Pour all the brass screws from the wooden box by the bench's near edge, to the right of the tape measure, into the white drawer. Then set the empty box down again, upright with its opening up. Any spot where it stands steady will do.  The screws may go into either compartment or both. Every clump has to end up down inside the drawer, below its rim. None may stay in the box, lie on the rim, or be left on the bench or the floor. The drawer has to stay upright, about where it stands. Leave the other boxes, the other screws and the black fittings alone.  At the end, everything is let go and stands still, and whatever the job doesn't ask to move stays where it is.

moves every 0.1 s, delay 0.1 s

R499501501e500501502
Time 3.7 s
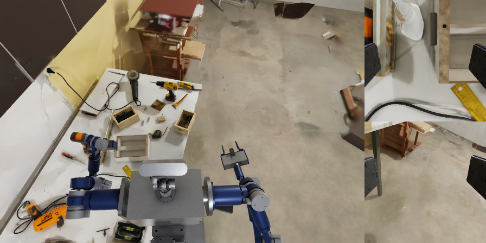C558 R583804395497539592594470516086e604785254 L384805383498596527600501505086e380790325

R494504504499499502500e501503506 L497500501
R487507510498497505500e501507513 L497499501
R481509516498496507500e502511521
R474509521498495509500e502513527
R466509525497493510500e502515534
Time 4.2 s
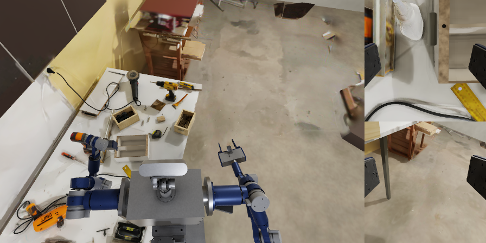C558 R577806400490539592596479520086e604789261 L384805383498596527600501505086e380790325

R458508527497490510500e503514539
R450506530497488511500e504513546
R444503530496486511500e504511551
R440499528496484509500e504508555
R434497524495482507500e505503559
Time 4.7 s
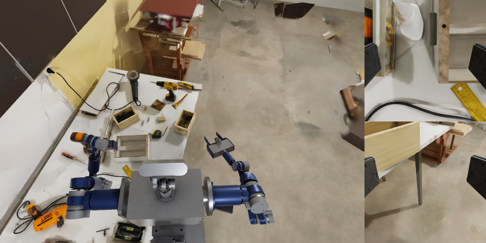C558 R550808415463540584591500540086e604795284 L384805383498596527600501505086e380790325

R434495519495481505500e506498561
R435493515495480503500e506493562
R440494510495480501500e506487562
R446495505496480498500e507481560
R455497502496480495500e507476558
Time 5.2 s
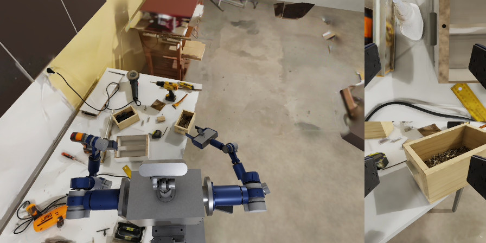C558 R516805422434544561571510569086e605792316 L384805383498596527600501505086e380790325

R466499500495481493500e507471556
R478500500496484491500e507467550
R487502501497485489500e508464546
R497503502497487489500e507462541
R506502505497490489500e507462535
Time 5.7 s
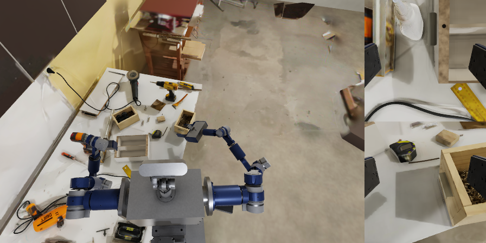C558 R501805422427558535547507588086e608775344 L384805383498596527600501505086e380790325

R513502507497492488500e507462530
R517500508498494489500e506464525
R520500509498496490500e506468519
R521500509498497491500e505472514
R518499507499498493500e505477510
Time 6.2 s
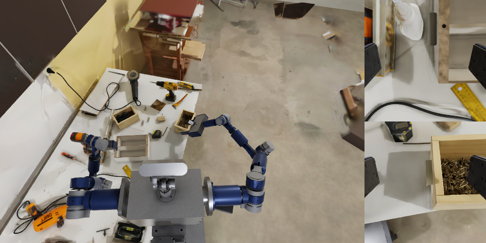C558 R507805426435572525537502593086e610757358 L384805383498596527600501505086e380790325

R515499505499499495500e504484506
R510501502499500497500e503491503
R505502500e502496501
R502502499
R502502498
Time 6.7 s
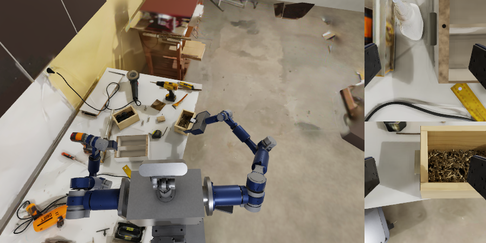C558 R512804429440576524536500593086e611751361 L384805383498596527600501505086e380790325

R502503498
R501502499
hold
hold
R496504501500500500472
R492508503501500500472
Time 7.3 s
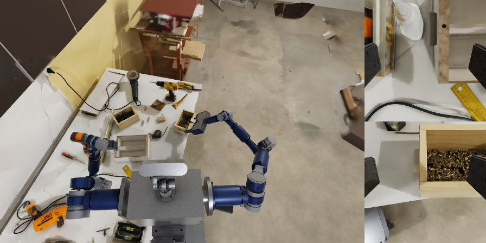C558 R512805429440577524536500593078e611751361 L384805383498596527600501505086e380790325

R490510503501500500489
R491510503
R491510503
R490510504
R491511503500499500474
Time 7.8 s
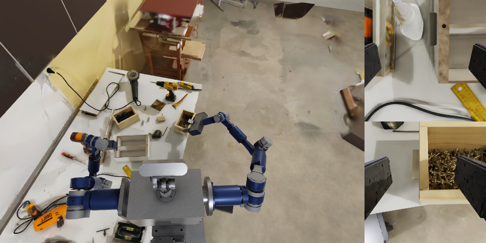C558 R508810430440577524537500593061e606753361 L384805383498596527600501505086e380790325

R493512502500499500474
R493512502500500500490
R493512503
R494511503
R496510501500500500490
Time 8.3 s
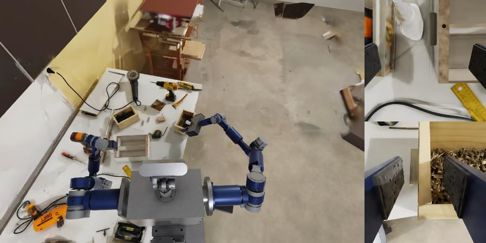C558 R504816431440577523536499593037e602756362 L384805383498596527600501505086e380790325

R497508501500500500490
R498505500500500500470
R499501500500500500472
R500500500500500500491
R500500500500500500491
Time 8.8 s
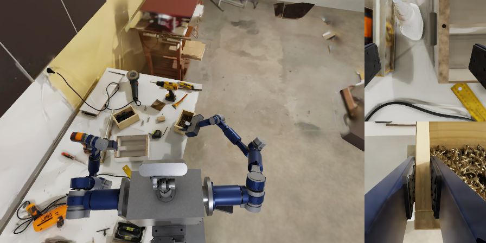C558 R503819432440577524537500593011e600757362 L384805383498596527600501505086e379790325

R500500500500499499491
R500494500 L494492499502500499500
R500488500 L488483498505500499500
R500476500 L484476497507500498500
R498464500 L483474496507500498500
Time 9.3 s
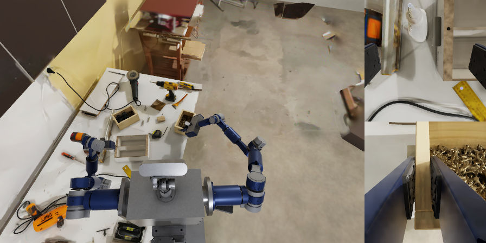C558 R504817430442578522536501593011e600755363 L380800383499595532600499505086e378789325

R495454501 L482472497507500498500
R494452500 L482472497507500498500
R494458500 L483475497507500498500e486490507
R494465500 L485478497506500498500e485491505
R497481500 L492488498503500499500
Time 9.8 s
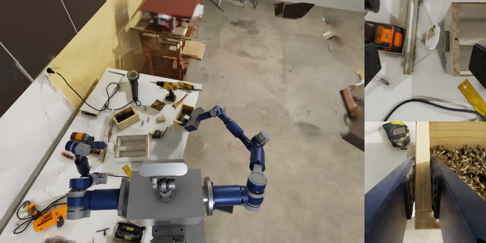C558 R502796430442578522537501593011e602746366 L371787380502590543600495504086e373785329

R499493501 L498496500
hold
hold
hold
R499499501e500501500
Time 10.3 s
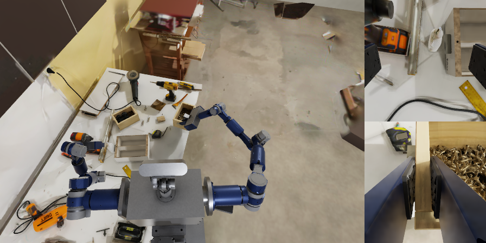C558 R501793430442578522537501593011e601744367 L370784380502589545600495504086e371784330

R496500501503498499491e498501500
R493501502505495498491e495501501
R490502503506493497491e491501503
R488503503508492496491e488501503
R485503504510489495491e485502504
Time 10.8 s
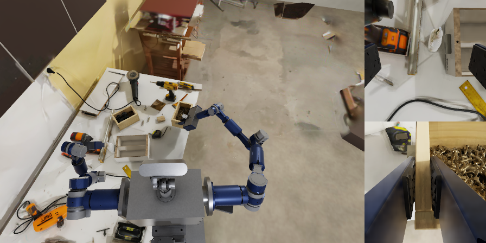C558 R498794431443578524529492595011e598745368 L370784380502589545600495504086e371784330

R481503504511487493491e481501505
R478503503512486492491e478501505
R476503503514483492491e477501504
R474503503515482491491e475501504
R472503502515482490491e473500504
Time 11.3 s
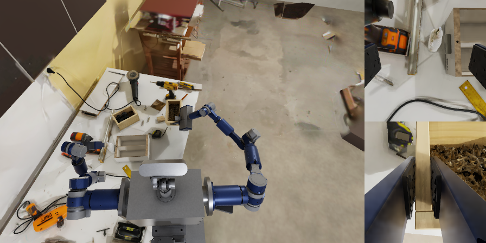C558 R488796432446580527499467595011e588745370 L370784380502589545600495504086e371784330

R471502501516480490491e471500503
R469501500517479489491e470500502
R467501499517479488491e469499501
R468501498517478488491e469498500
R466499496518477488491e468497498
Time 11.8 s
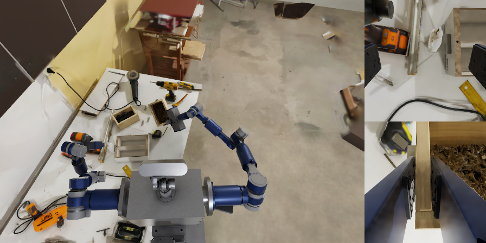C558 R472797432450581532456445571011e572745370 L370784380502589545600495504086e371784330

R466498494518477487491e468497497
R467498493517477486491e467496496
R466497492517478487491e467495495
R467496491517478487491e469495493
R469495491516478487491e470495492
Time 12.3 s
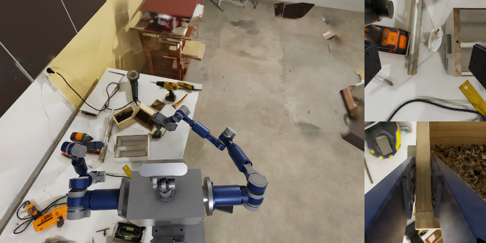C558 R456797428454580538420444521011e556743367 L370784380502589545600495504086e371784330

R469494489515479487491e470494491
R470494488515481487491e472493491
R472494488515481488491e474494490
R475493488513483489491e477495490
R476493488512484489491e478494490
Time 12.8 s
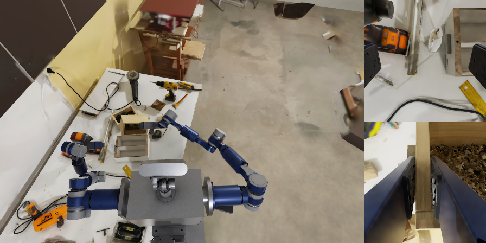C558 R441794422456578544410467470011e542740362 L370784380502589545600495504086e371784330

R478493488511485490491e480494490
R480494489509488492491e483495491
R484495491508490493491e486495492
R486495491507491494491e488496493
R489495493505494496491e491497494
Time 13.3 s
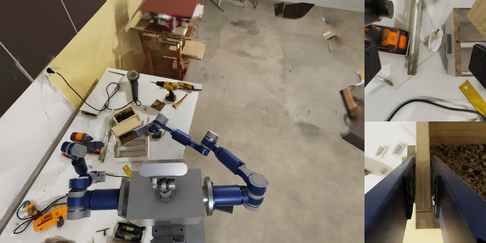C558 R432791416458577548420492441011e533737357 L370784380502589545600495504086e371784330

R492497495503496498491e493498496
R495498497502498499491e496499497
R498499498e497499498
hold
R500500500499503501491
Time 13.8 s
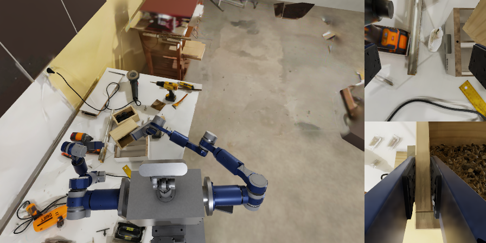C558 R429790414457576549424500435011e530737356 L370784380502589545600495504086e371784330

R500500500499503501491
hold
hold
hold
hold
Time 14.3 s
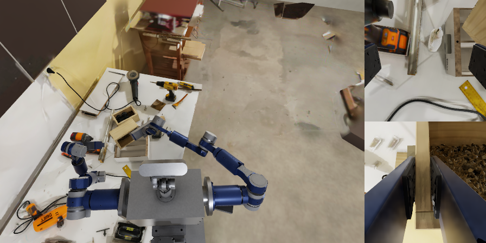C558 R429790414458576550423499436011e530737356 L370784380502589545600495504086e371784330

hold
R499503503503501504491
R499505504506501507491
R501504503504501504491
R501505501506500504491
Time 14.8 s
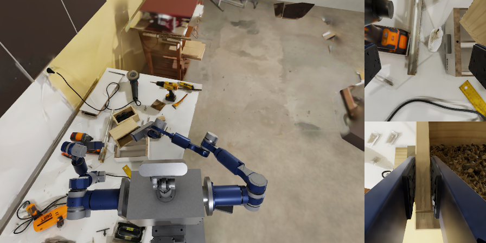C558 R429791415454571554422497437011e534741357 L370784380503589545600495504086e371784330

R500505500509500506491
R501506499508500505491
R502502499509500507491
R502499498511500509491
R503500497510500507491
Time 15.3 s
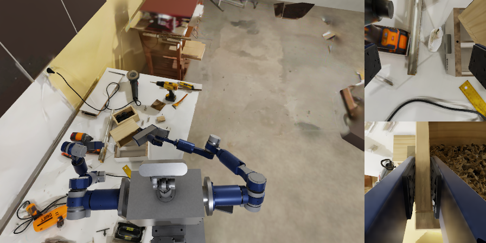C558 R429793415446556563422497437011e541751358 L370784380503589545600495504086e371784330

R503501497508500506491
R503500497507500506491
R502500498504500503491e506505500
R501500500506501504491
R500500501510501508491
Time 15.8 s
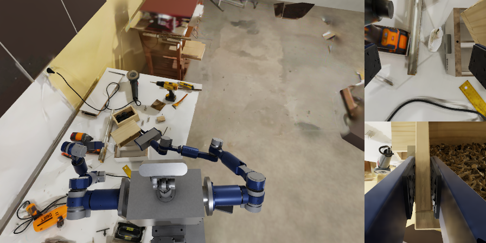C558 R430793413441541570423497437011e547759356 L370784380503589545600495504086e371784330

R499501500512500508491
R501503500511500508491
R500502499511499507491
R501502500511500507491
R501500499512500508491
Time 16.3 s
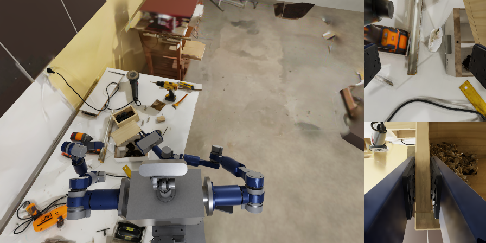C558 R429792414436516575423496436011e550769350 L370784380503589545600495504086e371784330

R502500498513500508491
R502499497512500506491
R502501495508500504491
R503499496508501504491
R503500498505501502491
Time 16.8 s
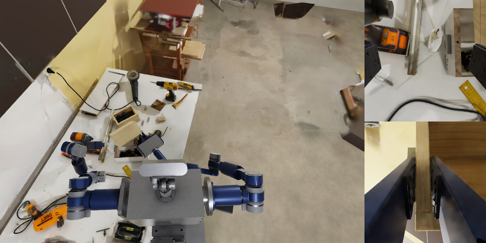C558 R429791412435493575425496434011e548776342 L370784380503589545600495504086e371784330

hold
hold
hold
hold
hold
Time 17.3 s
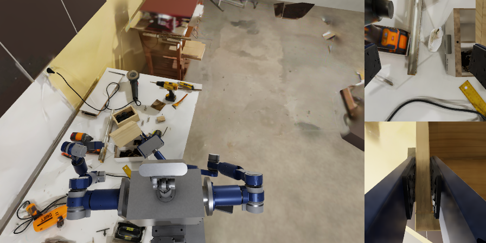C558 R429791412435490575424497435011e547776341 L370784380503589545600495504086e371784330

hold
R502500503499501501491e499500500
R508498511495504506491e498500499
R517496521489508511491e497500498
R526496530483512516491e497500498
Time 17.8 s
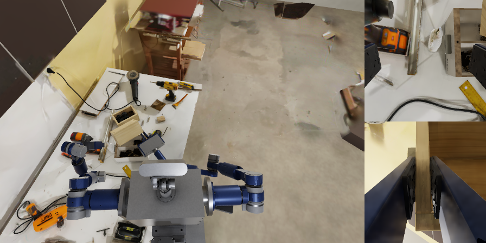C558 R432791415439491579422489438011e546776340 L370784380503589545600495504086e371784330

R534499537478516522491e495499498
R541505539475519526491e493499497
R548510539472521530491e493499497
R551516536471523533491e493499498
R552524529469525536491e492498498
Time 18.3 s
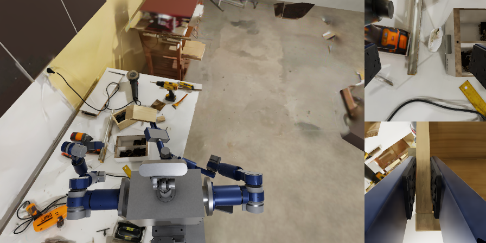C558 R452792436469512594427434485011e544776339 L370784380503589545600495504086e371784330

R549529521468526538491e493498498
R544531513469526540491e493498499
R538530506470526540491e494499499
R531528500471525539491e494498499
R523524496473524538491e495498500
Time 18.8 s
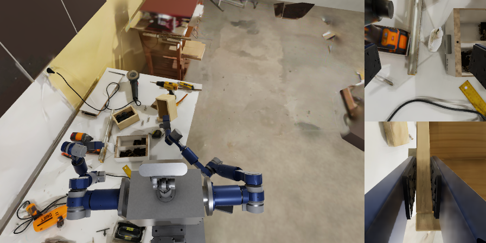C558 R476807445490557582497418557011e540775338 L370784380503589545600495504086e371784330

R517518494475523538491e495498500
R512511494477521536491e496499500
R509504495480519532491e497498501
R507499497484516528491e498499501
R506496498487513525491e498500500
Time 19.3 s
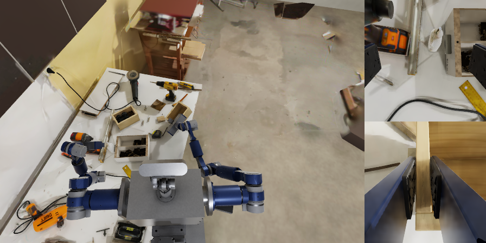C558 R484814443474578556564470571011e538774338 L370784380503589545600495504086e371784330

R505495500490511520491e499500500
R504495500493508514491e499500500
R503497500497504507491e500500500
Re500500500
hold
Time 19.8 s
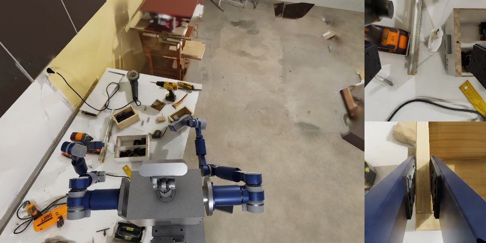C558 R487812443461577550579500562011e538774338 L370784380503589545600495504086e371784330

hold
hold
hold
R499506501
R499512501500499500491
R500514500
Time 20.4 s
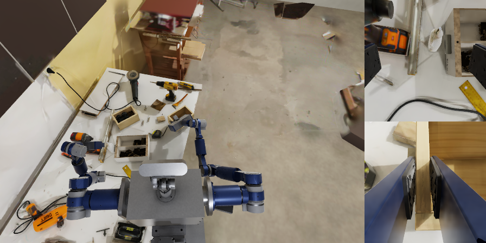C558 R486813443460577550578500562011e538774338 L370784380503589545600495504086e371784330

R500510500
R500506500
R500505500
R500503500500499500517
R500501500500499500517
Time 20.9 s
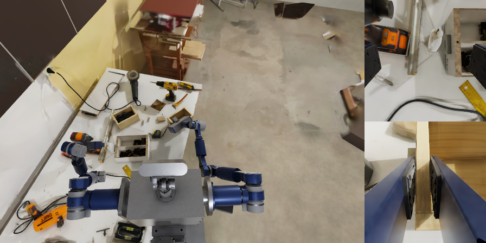C558 R485818443460577549578500563015e538775338 L370784380503589545600495504086e371784330

R500500501500500500507
hold
hold
hold
R500490499500500500523
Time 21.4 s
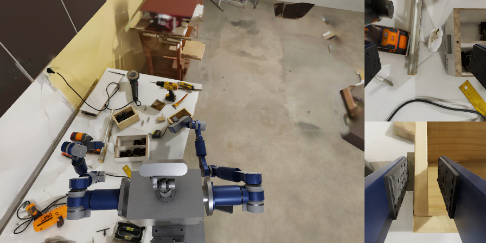C558 R485817443460577550577500564027e539775338 L370784380503589545600495504086e371784330

R500480500500500500523
R504469496500500501532
R507461491500500500525
R510459487500500500519
R511459484500500500512
